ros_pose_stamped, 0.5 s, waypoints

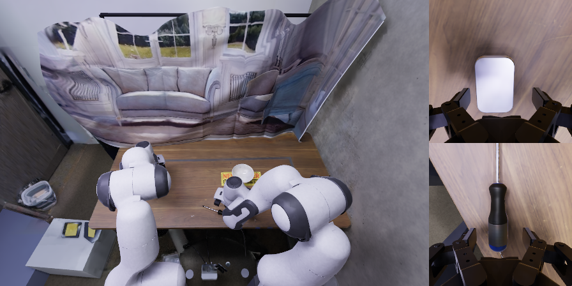R 353 -70 55, 0 -1 -100, 92 -40 1, 65. L 570 386 50, -3 1 -100, -90 -44 3, 85. Camera -112 29 1153, 67 -1 -74, -2 -100 0
right_pose: {position: {x: 0.3526, y: -0.0704, z: 0.0554}, orientation: {x: 0.836, y: 0.549, z: -0.001, w: 0.006}}
right_gripper: {position: 0.0652}
left_pose: {position: {x: 0.5697, y: 0.3856, z: 0.0497}, orientation: {x: 0.849, y: -0.528, z: -0.018, w: 0.004}}
left_gripper: {position: 0.0849}

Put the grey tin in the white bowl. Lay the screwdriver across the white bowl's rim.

right_pose: {position: {x: 0.3545, y: -0.0625, z: 0.0223}, orientation: {x: 0.839, y: 0.544, z: 0.002, w: -0.001}}
left_pose: {position: {x: 0.5786, y: 0.3874, z: 0.0174}, orientation: {x: 0.847, y: -0.532, z: -0.003, w: 0.000}}
